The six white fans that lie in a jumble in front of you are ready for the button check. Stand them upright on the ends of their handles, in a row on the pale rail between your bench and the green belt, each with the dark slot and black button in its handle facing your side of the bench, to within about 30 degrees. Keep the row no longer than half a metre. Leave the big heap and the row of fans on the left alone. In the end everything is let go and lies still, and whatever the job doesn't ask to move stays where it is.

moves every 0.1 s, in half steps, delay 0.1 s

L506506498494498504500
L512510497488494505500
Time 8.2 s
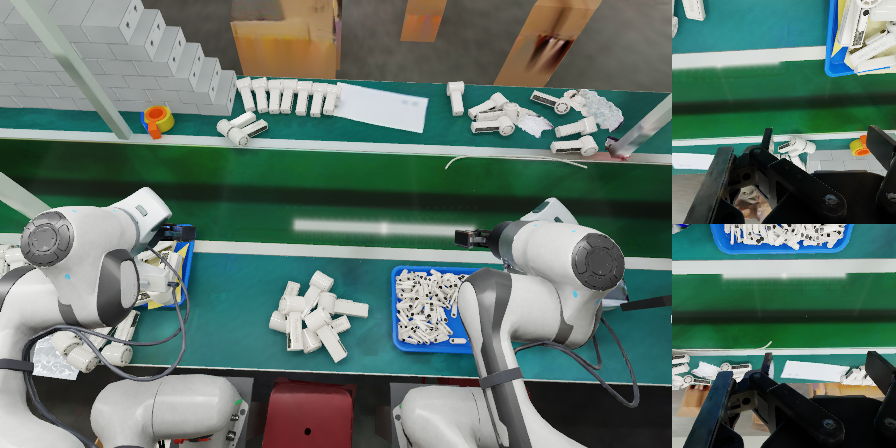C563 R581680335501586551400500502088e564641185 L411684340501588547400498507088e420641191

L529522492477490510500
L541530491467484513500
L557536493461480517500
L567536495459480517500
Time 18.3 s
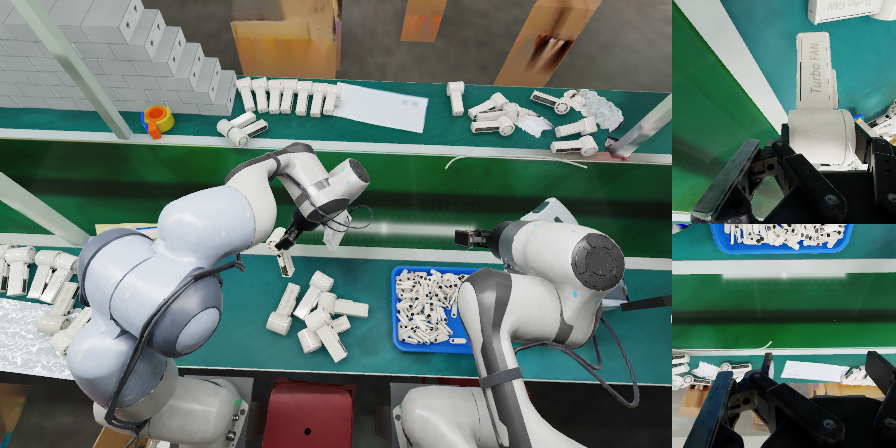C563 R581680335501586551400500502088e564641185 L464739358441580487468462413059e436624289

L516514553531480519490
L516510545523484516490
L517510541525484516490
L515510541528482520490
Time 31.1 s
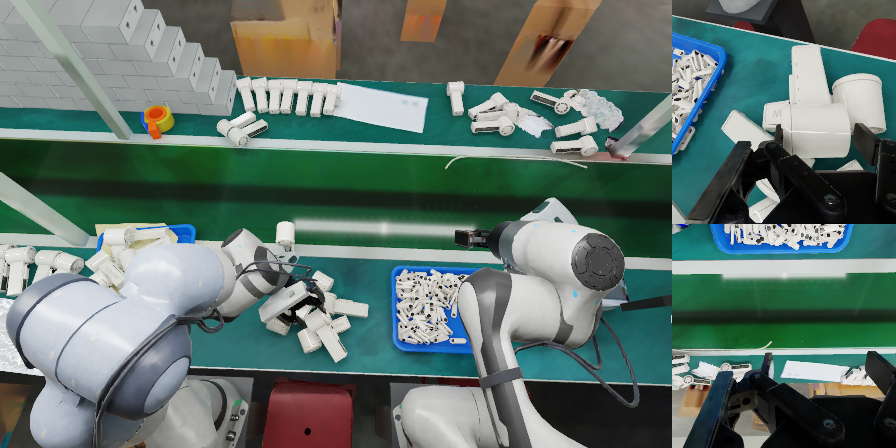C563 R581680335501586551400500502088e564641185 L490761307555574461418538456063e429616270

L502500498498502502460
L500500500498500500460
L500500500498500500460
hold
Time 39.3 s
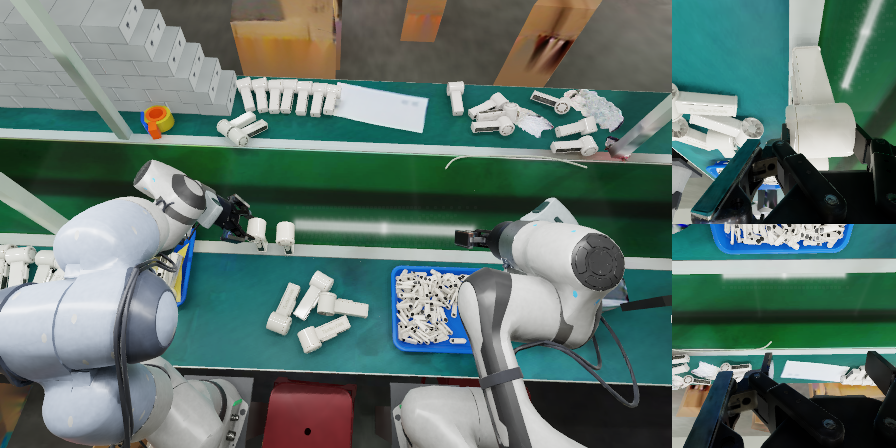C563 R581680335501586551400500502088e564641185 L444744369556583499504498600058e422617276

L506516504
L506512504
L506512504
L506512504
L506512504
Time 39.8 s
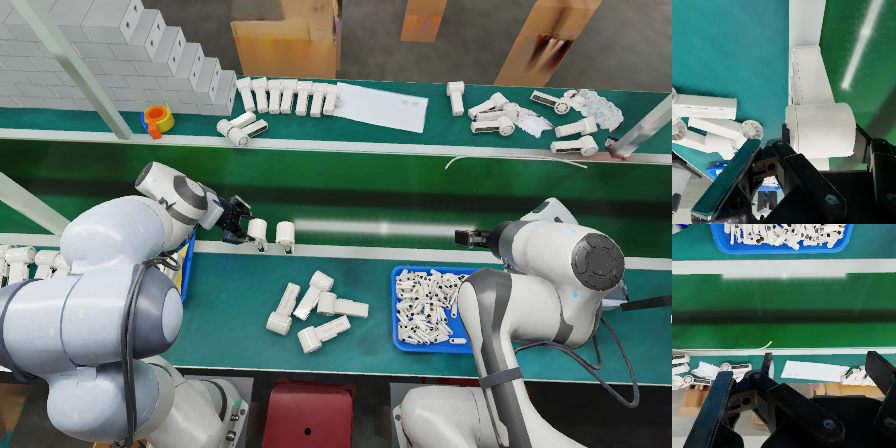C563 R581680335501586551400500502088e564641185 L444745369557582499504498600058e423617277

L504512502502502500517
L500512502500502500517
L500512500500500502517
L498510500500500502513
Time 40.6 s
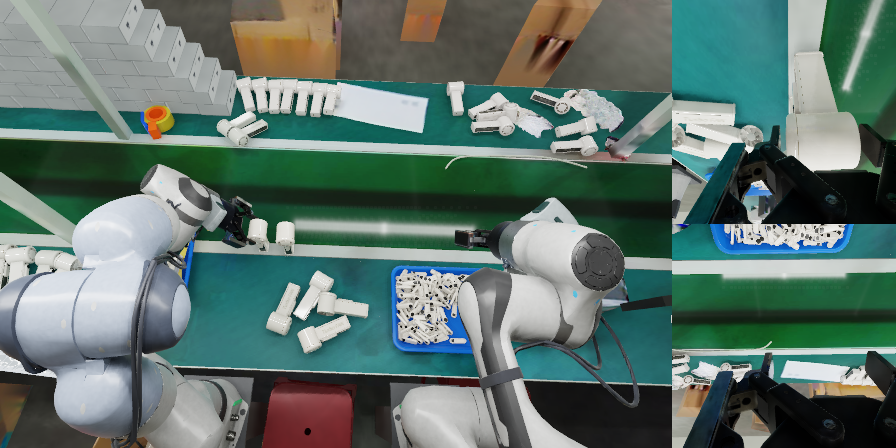C563 R581680335501586551400500502088e564641185 L444748369556583499505498600075e424618279

L502488502
L504490498
L504492496
L498480494500500498510
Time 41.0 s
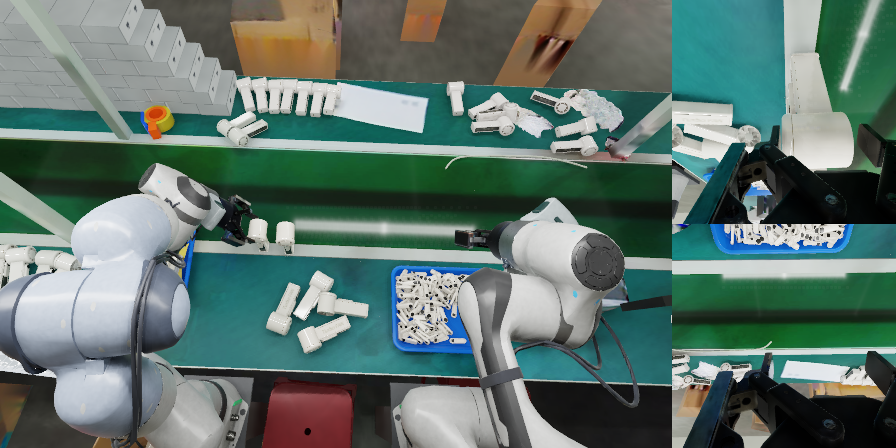C563 R581680335501586551400500502088e564641185 L444747370556583500505497600075e424618279

L492468495500500498510
L480448494500500498510
L471436492
L463422489
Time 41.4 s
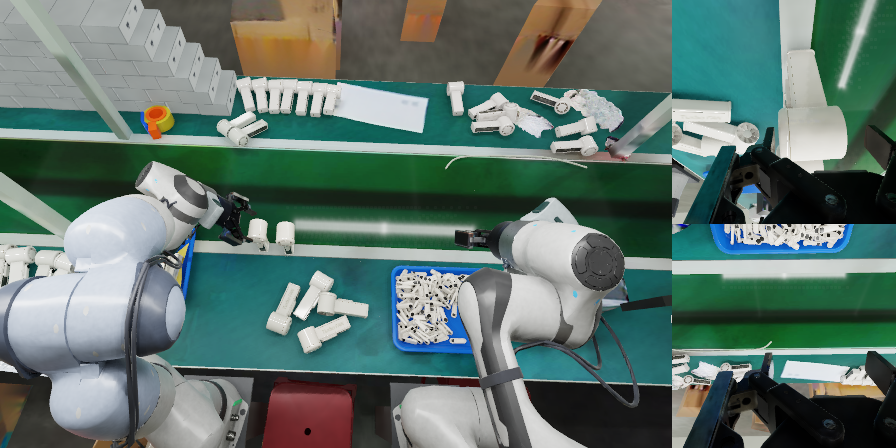C563 R581680335501586551400500502088e564641185 L443744371557582501505495600085e422617277

L459416487
L463418483492494505500
L471424482487490513500
L490434477480482524500
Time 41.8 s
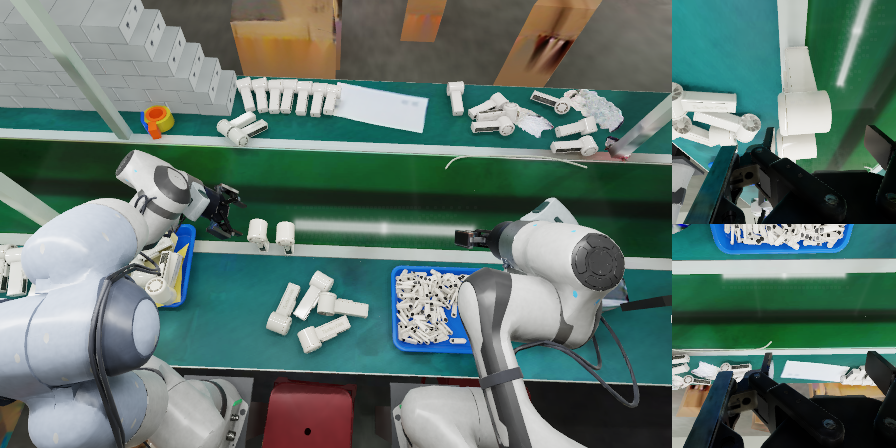C563 R581680335501586551400500502088e564641185 L437733371556583501505495600085e416615270

L508444477477476534500
L532454473475472540500
L546462474475470542500
L560474473476470544500
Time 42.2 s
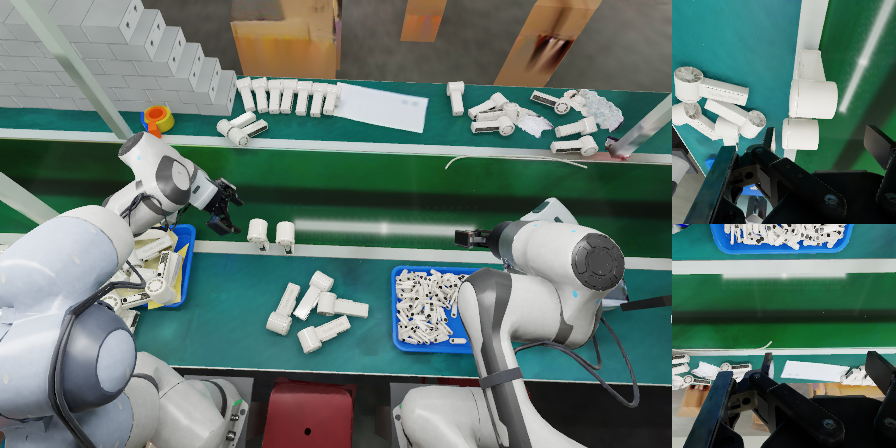C563 R581680335501586551400500502088e564641185 L439725368543590496495507600085e412614263

L569484471476470546500
L575494470476472544500
L577502470476472544500
L558506481481478537500
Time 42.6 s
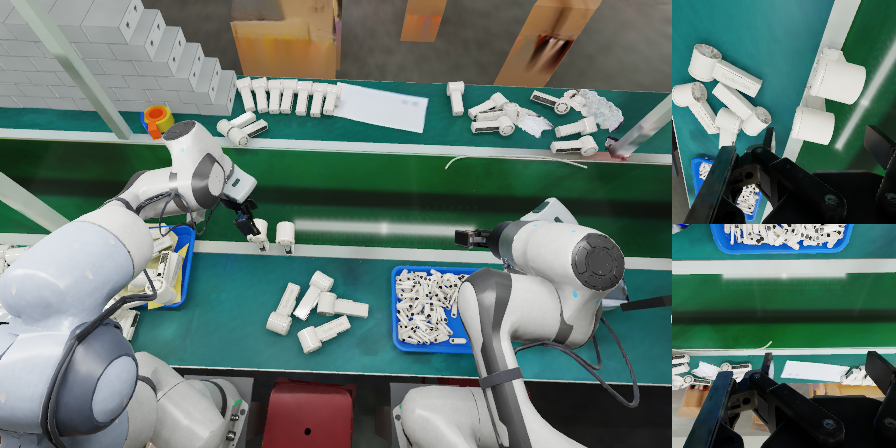C563 R581680335501586551400500502088e564641185 L452722363525596490479516596085e415614260

L555516486481480537500
L559524489481480539500
L555528492483480537500
L563534495483480539500
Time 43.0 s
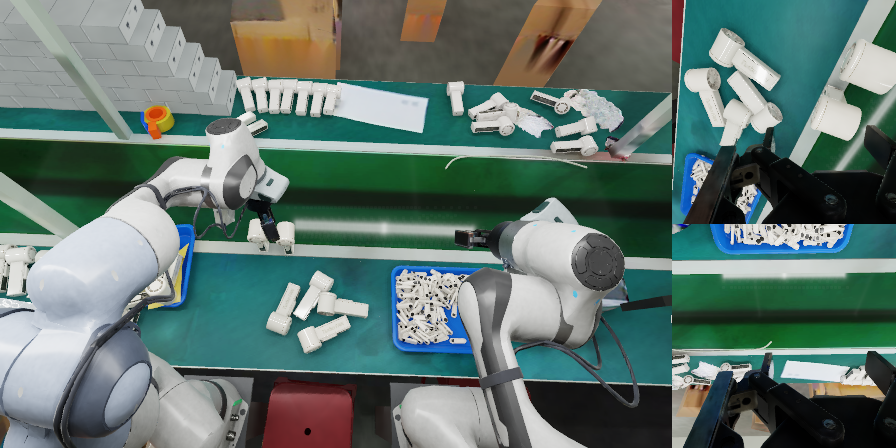C563 R581680335501586551400500502088e564641185 L462722358513598483467521592085e419614263

L567540493483480541500
L560538497483480541500
L562546497483480541500
L564550497483480543500
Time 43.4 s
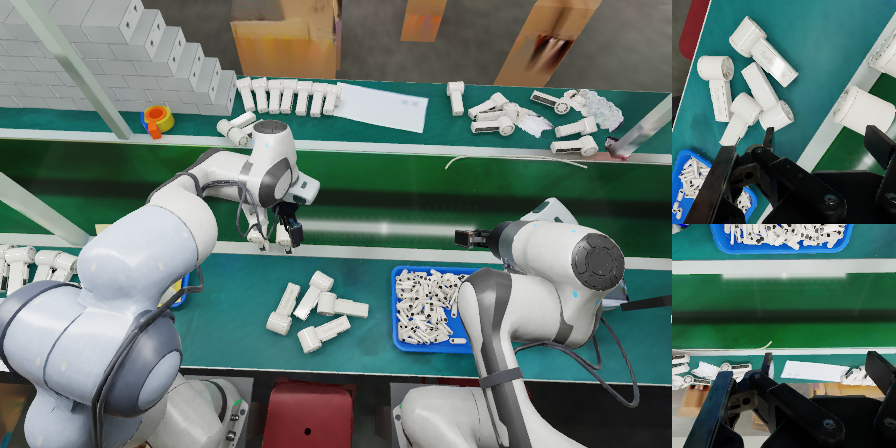C563 R581680335501586551400500502088e564641185 L473726354502597474455524586085e428616270

L556550501485482541500
L556558501484482543500
L558564501484480545500
L548558504487482539500
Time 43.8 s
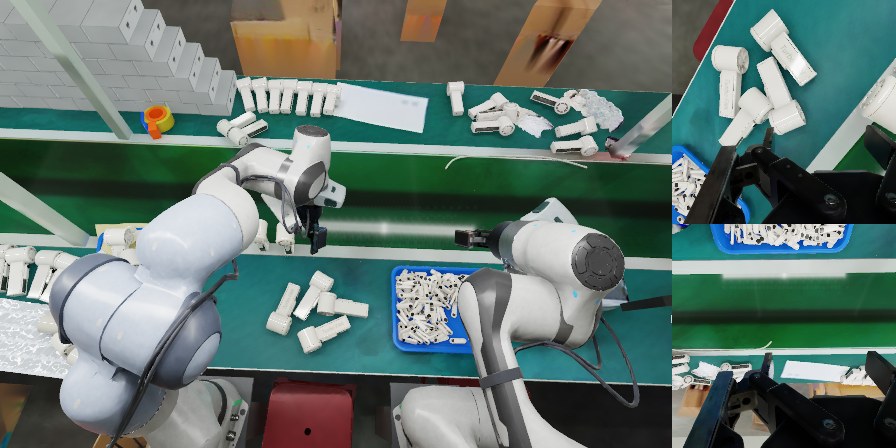C563 R581680335501586551400500502088e564641185 L483732351490593465444524580085e438620279

L550566504487480541500
L550574502484478543500
L542564503487480537500
L542568505485480537500
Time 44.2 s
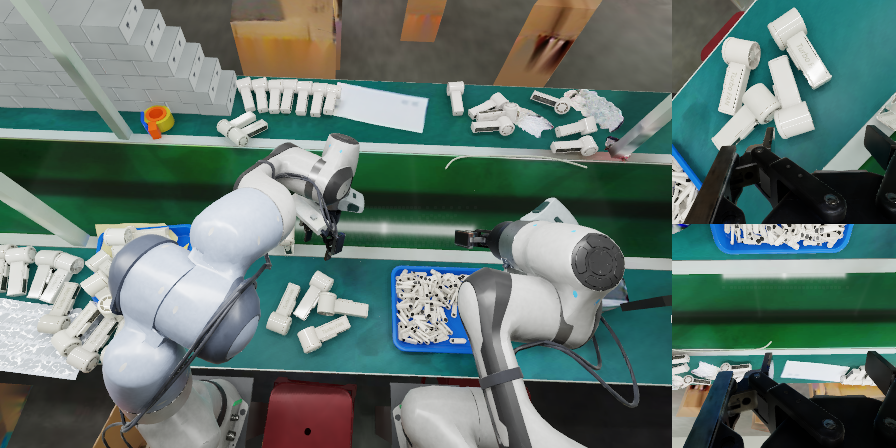C563 R581680335501586551400500502088e564641185 L490739349480588457435521573085e448626287

L538566503485480537500
L534562503487480535500
L530560504487480535500
L526552506489482531500
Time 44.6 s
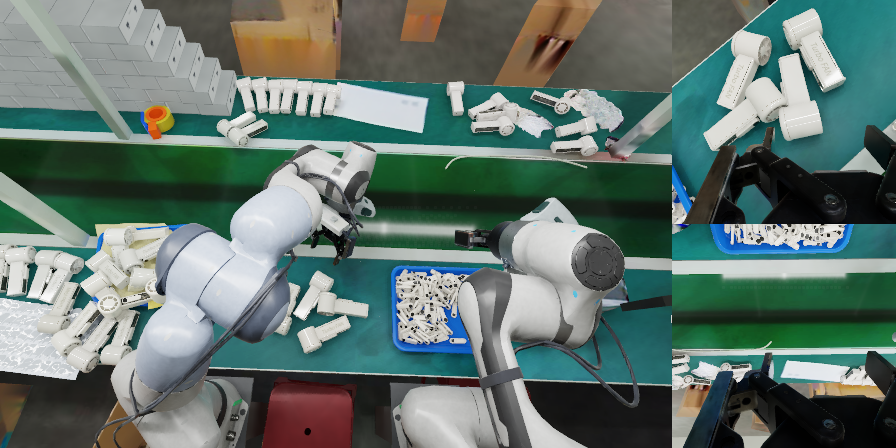C563 R581680335501586551400500502088e564641185 L494747348471580448427517566085e458636295

L519544508492484529500
L517538507494486526500
L515532507494488524500
L511524507497490518500
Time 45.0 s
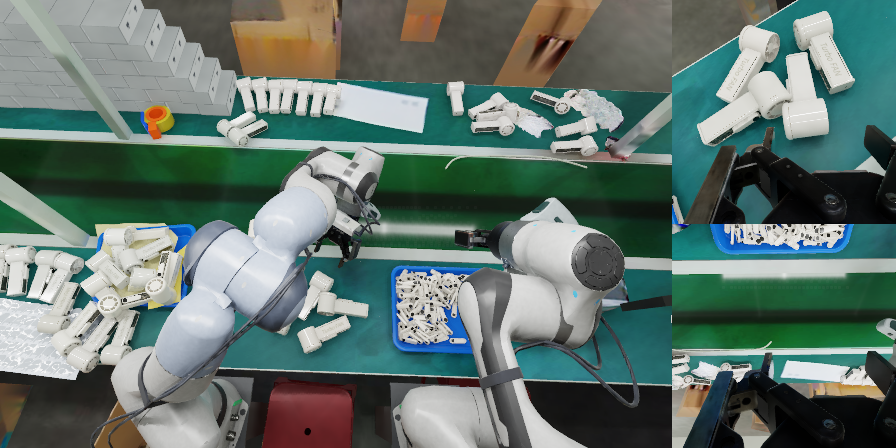C563 R581680335501586551400500502088e564641185 L497754347465572440421511560085e464647301

L509524507497490518500
L508524505496488520500
L506526504494486522500
L506526504497490518500
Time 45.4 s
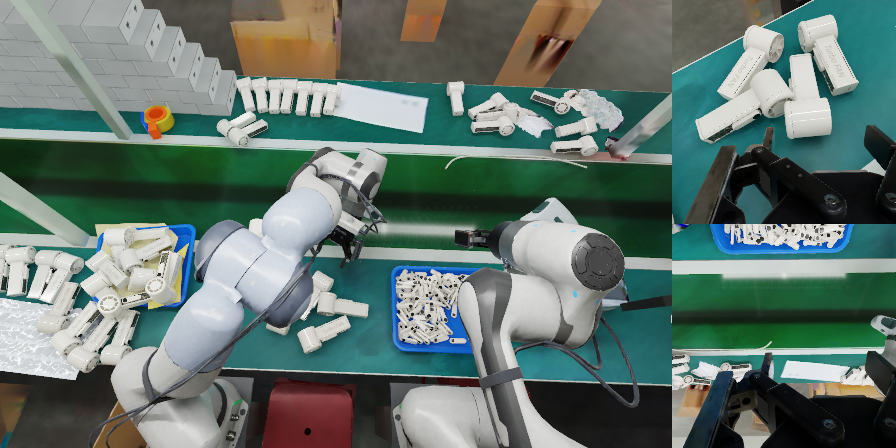C563 R581680335501586551400500502088e564641185 L498756347464568437418509557085e466652304

L505524506499492514500
L505520506501494512500
L506512504501494510500
L506508502501496510500
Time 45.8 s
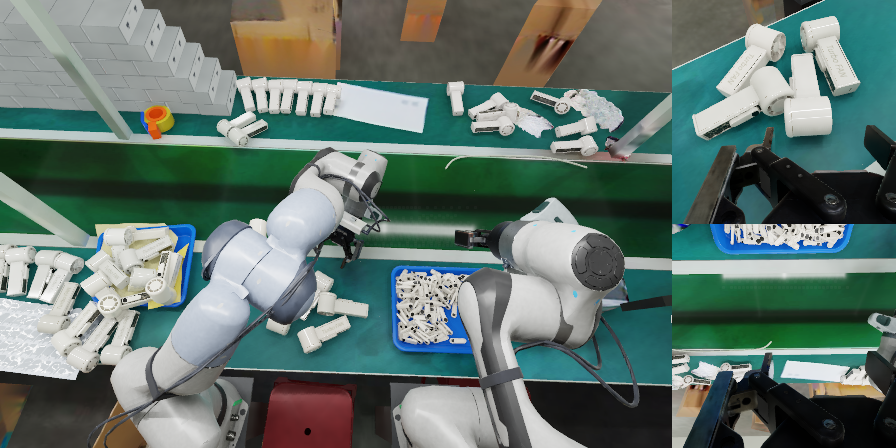C563 R581680335501586551400500502088e564641185 L498758348463566435417507555085e467656306

L504508502501496510500
L504510502501496508500
L502512502502498506500
L500508502
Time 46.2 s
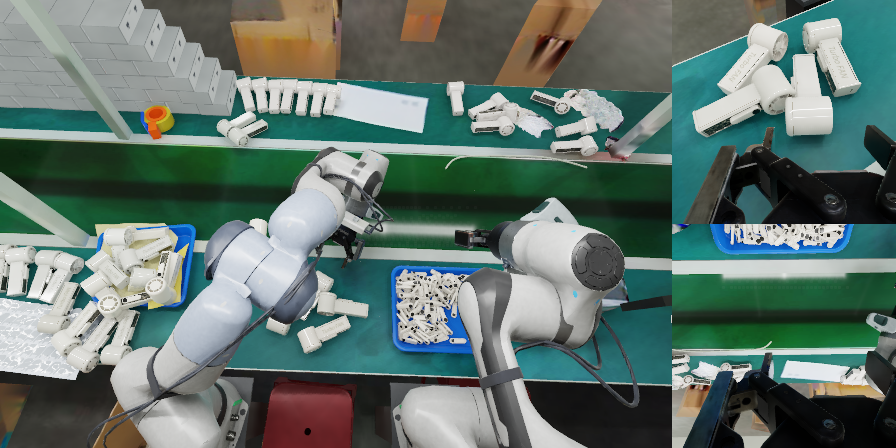C563 R581680335501586551400500502088e564641185 L499758348462565434416504553085e468657307

hold
hold
L498494500
L498496500
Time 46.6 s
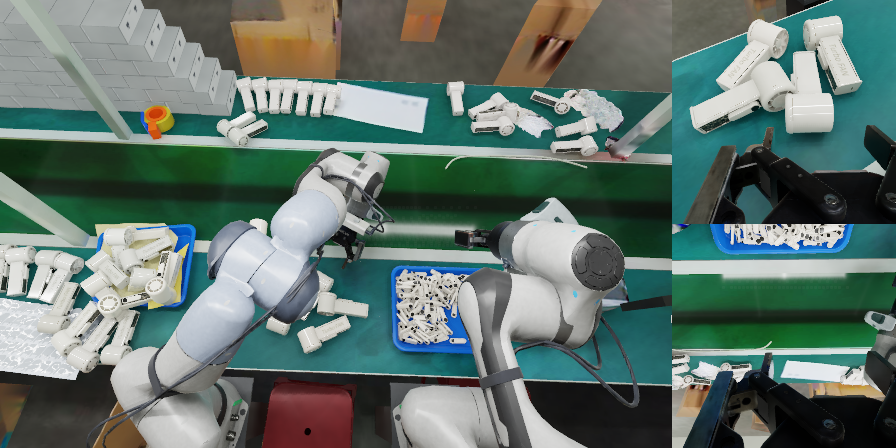C563 R581680335501586551400500502088e564641185 L499759348461565434415503553085e469659307

L498496498
L496498498
L496498498
L496498498
L496498498
L496498498
L496498498
L496498498
L496498498
L496498498
L496498498
L496498498
L496498500
hold
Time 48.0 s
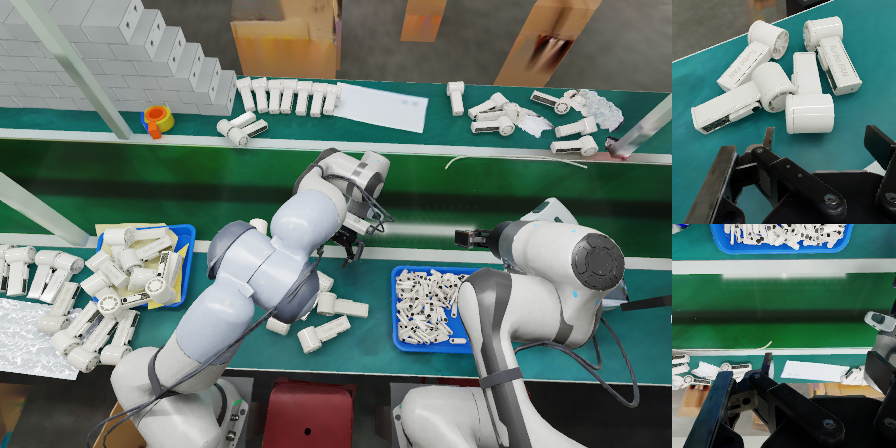C563 R581680335501586551400500502088e564641185 L499759348461565434415503553085e469658307

hold
hold
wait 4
L493522487502500500500
L486542471504502500500
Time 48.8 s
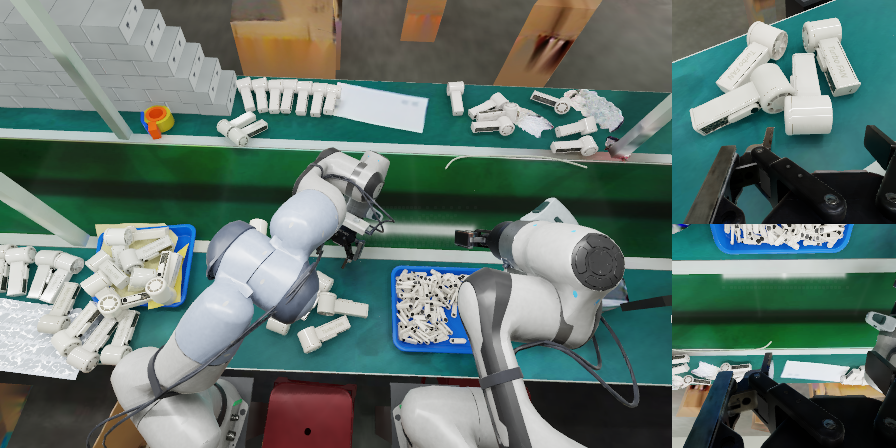C563 R581680335501586551400500502088e564641185 L499759348461565435415503553085e468658307

L477558456
L472564446504502502500
L474554450
L477544458
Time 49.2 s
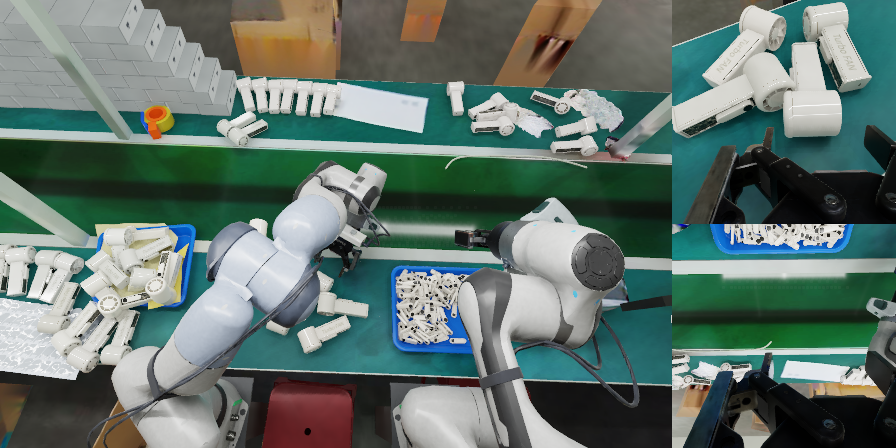C563 R581680335501586551400500502088e564641185 L496768343460566437416501554085e469656305

L484522471
L493508483
L499498492
L502494496
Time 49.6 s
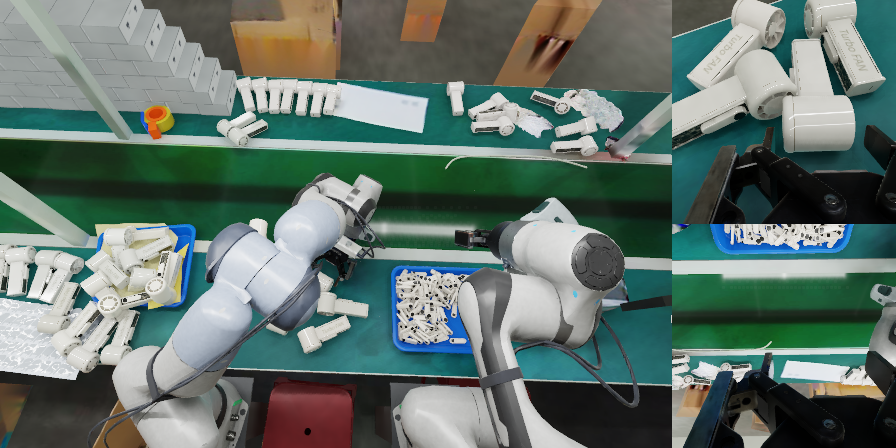C563 R581680335501586551400500502088e564641185 L493773339459566437416500555085e469655304

L504496498500498498460
L504498498500498498460
L504498498500498498460
L504498498500498498460
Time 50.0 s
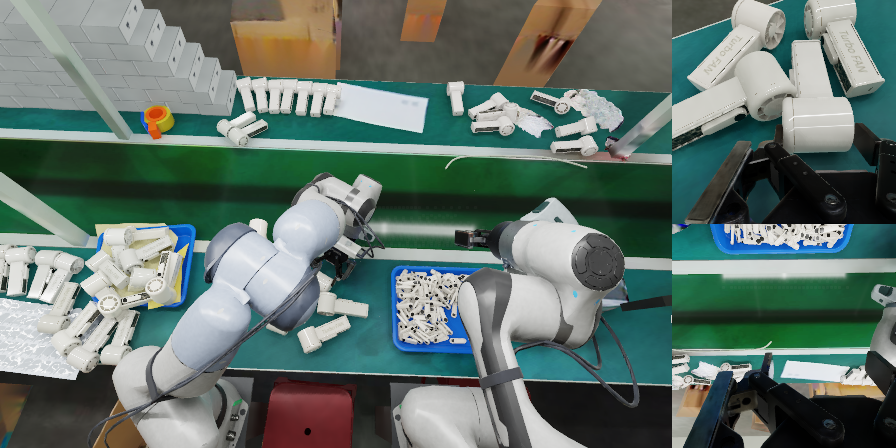C563 R581680335501586551400500502088e564641185 L493772339459566437416500554064e469654303

L504500496498498500460
L502500496498498500460
L502500498498498500460
hold
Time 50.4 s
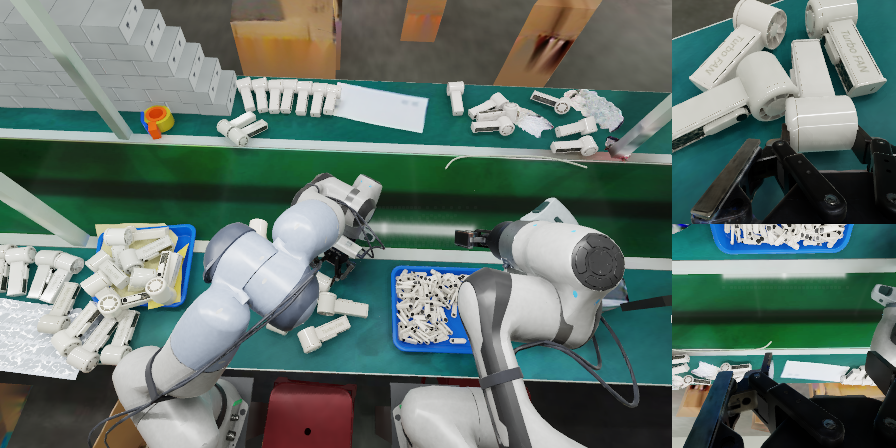C563 R581680335501586551400500502088e564641185 L493772339460567437416501554058e469654303

hold
hold
hold
L502490504
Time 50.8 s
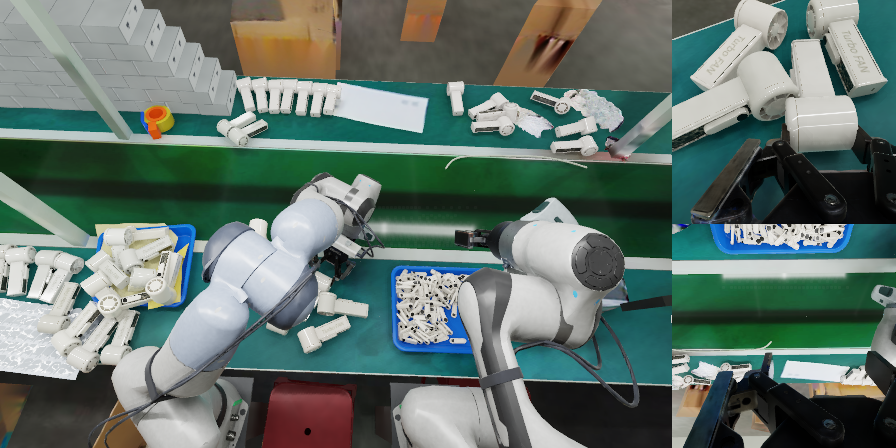C563 R581680335501586551400500502088e564641185 L493772339461567437416501554058e468654304

L501480508
L501464516
L498448524
L499432532
L499422538
L495416536504506494490
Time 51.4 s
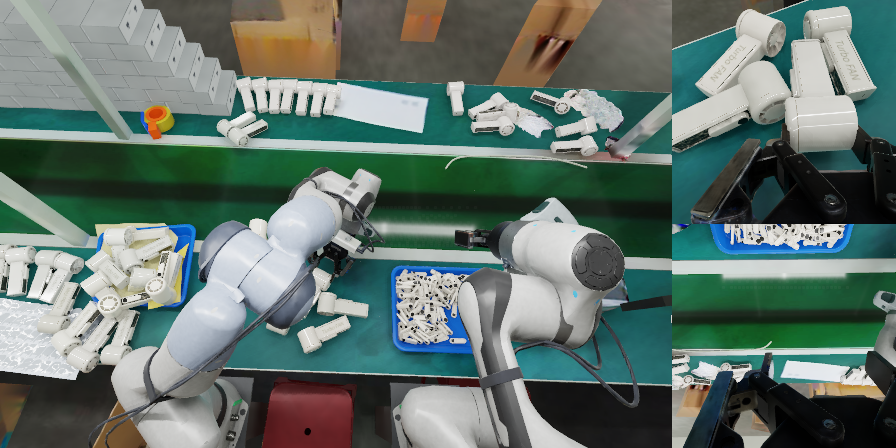C563 R581680335501586551400500502088e564641185 L493767341461566436415501553058e467652304

L491414531507510487490
L481406516512518475490
L468400501515524465490
L447396486519530457490
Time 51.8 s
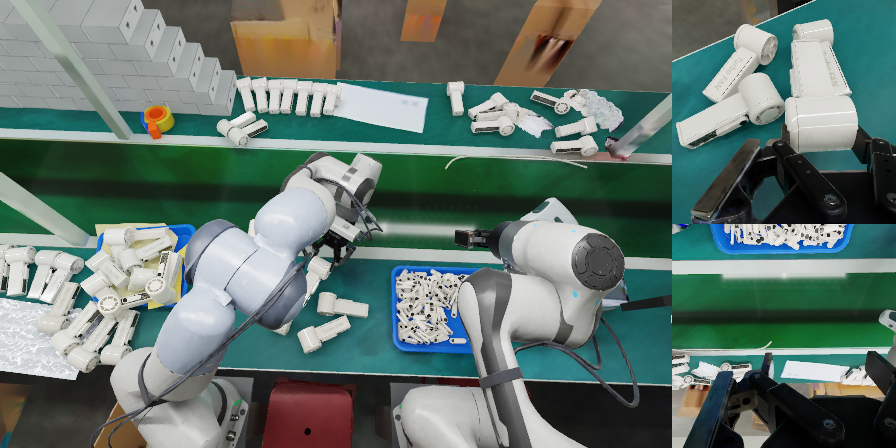C563 R581680335501586551400500502088e564641185 L492755346462571441418503557058e462645300

L430392474522532454490
L412390469522532454490
L402390468522532452490
L394396475522532452490
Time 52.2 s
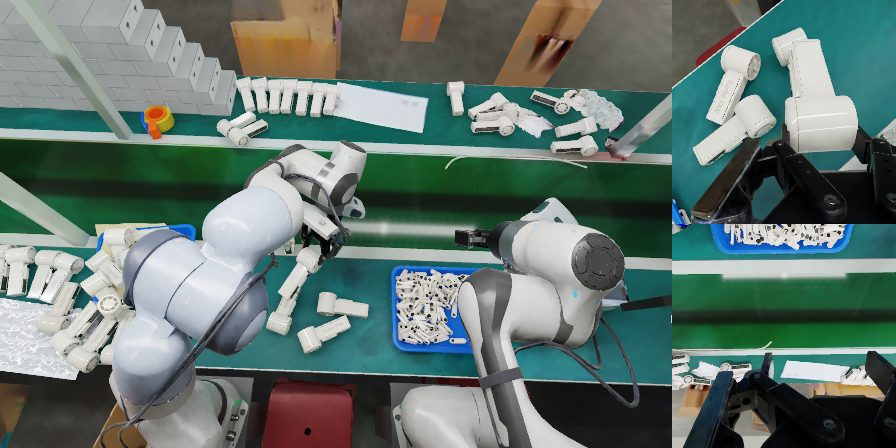C563 R581680335501586551400500502088e564641185 L486742346470582452426511567058e450629290

L391402483522532452490
L386412493524532452490
L385420503524532452490
L393436513524532454490
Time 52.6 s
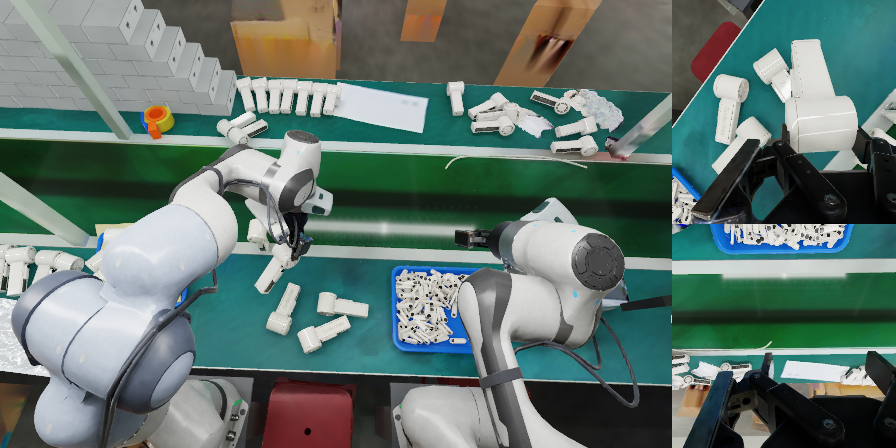C563 R581680335501586551400500502088e564641185 L471727344483592465440519578058e430616271

L402450520523530458490
L424464520519526465490
L429476528519524465490
L431484539521526466490
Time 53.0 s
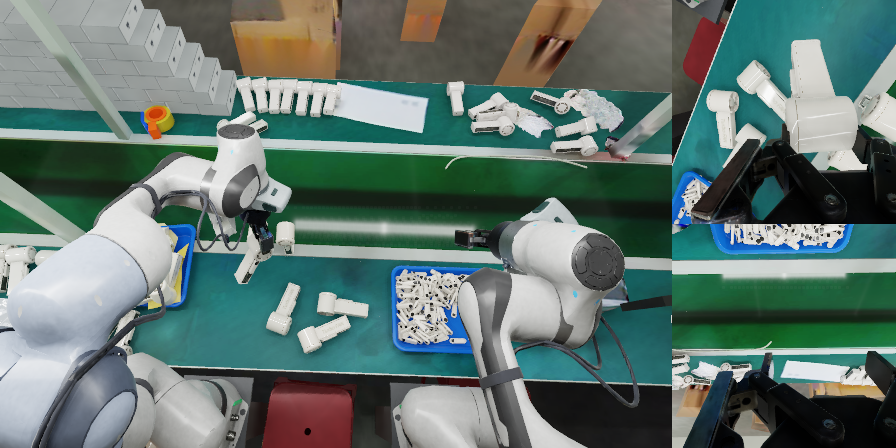C563 R581680335501586551400500502088e564641185 L453718346501597477456521587058e415614255

L443488538517522469490
L442498542517522465490
L446506548519524461490
L458506545517520463490
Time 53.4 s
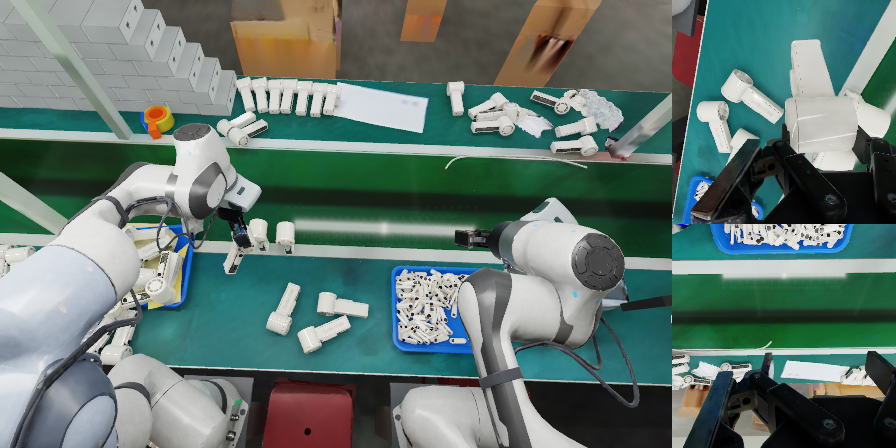C563 R581680335501586551400500502088e564641185 L444718351510598483466519592058e411614251

L456518547517520463490
L458528553519522461490
L466528553519520465490
L465544559519520467490
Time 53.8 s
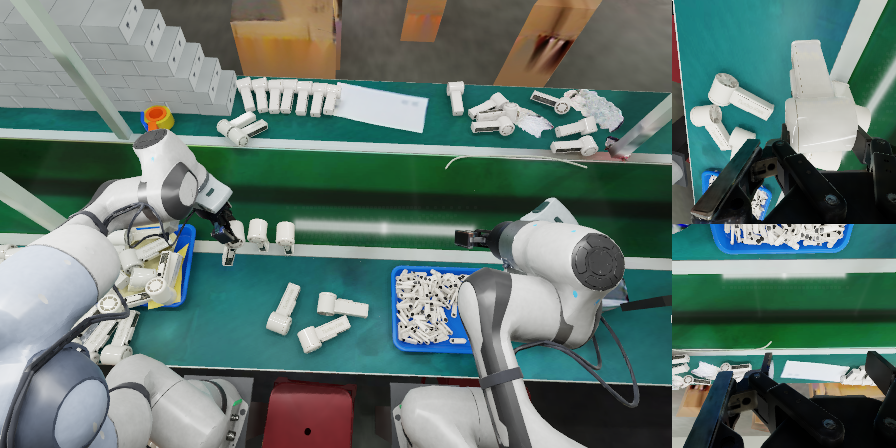C563 R581680335501586551400500502088e564641185 L436721356525596489479516596058e408614252

L469554564519520467490
L473554564516520471490
L473556562516518475490
L475546560516516479490
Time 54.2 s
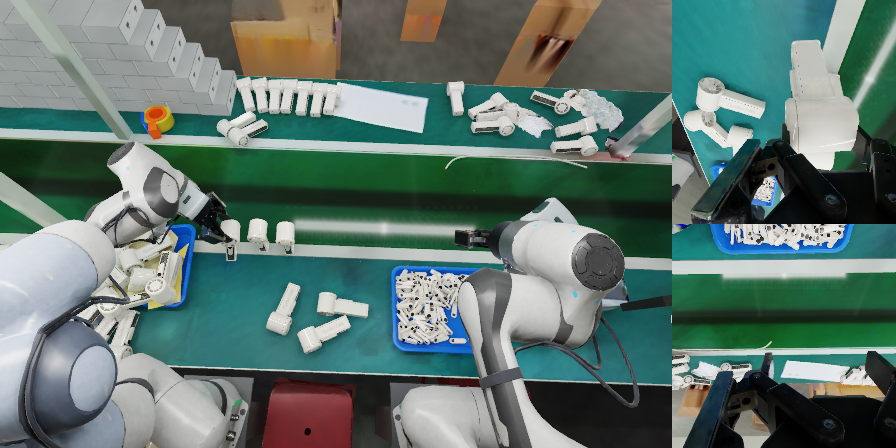C563 R581680335501586551400500502088e564641185 L430729360543590494492511599058e408614258

L477536560515514483490
L479526559513512487490
L482518553513512489490
L486508547509510491490
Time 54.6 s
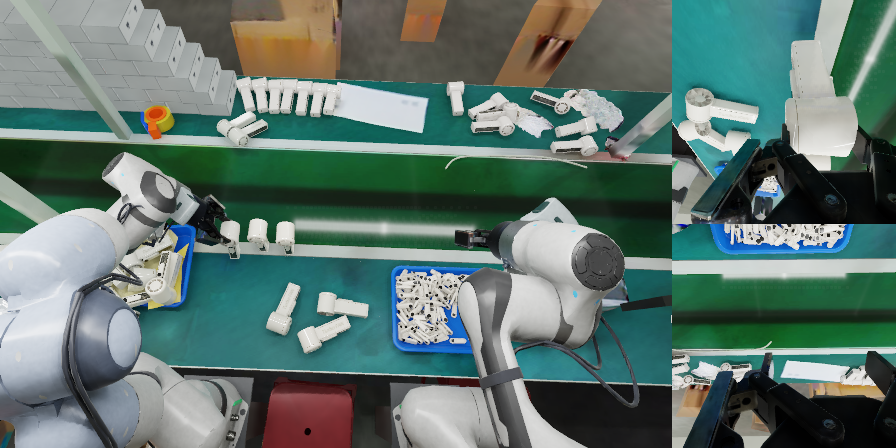C563 R581680335501586551400500502088e564641185 L428736364551586495498506600058e413615267

L486504543509508491490
L487504541509508491490
L485506541511508491490
L483508541511508489490
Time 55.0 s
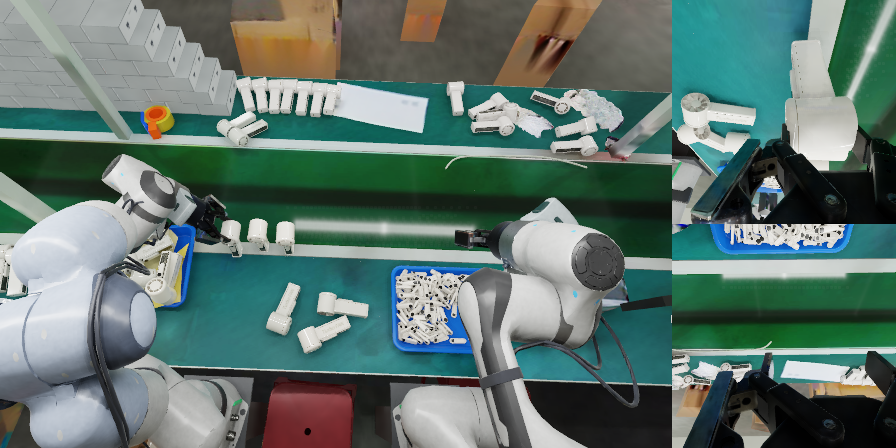C563 R581680335501586551400500502088e564641185 L428739365554584495502504600058e416616272

L481506539511508491490
L481502537509506493490
L483496537506504496490
L487492535506502496490
